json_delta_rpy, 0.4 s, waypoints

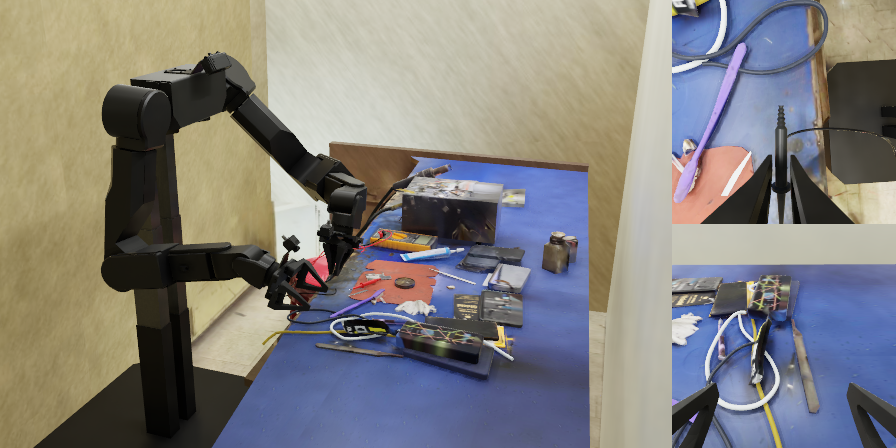R 445 -240 95, 94 -2 -35, -1 -100 2, 99. L 414 -33 67, -3 -42 -91, -100 6 0, 14. Camera 1003 -1598 799, -33 88 -34, 94 35 0

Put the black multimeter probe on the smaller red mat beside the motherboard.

{"right": {"position": {"x": -1.0, "y": 0.0, "z": -2.0}}, "left": {"position": {"x": 55.1, "y": 67.7, "z": 3.9}, "rotation": {"roll": -0.5, "pitch": -0.2, "yaw": 26.0}, "grip": 0.00}}
